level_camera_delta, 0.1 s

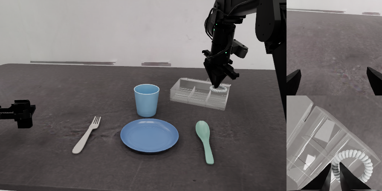R 233 286 701, 5 98 19, 27 17 -95, 11. L -310 266 492, 12 27 95, 99 -8 -10, 88. Camera 359, 0 42 91, 100 0 0

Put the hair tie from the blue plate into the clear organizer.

R500503501500499500489
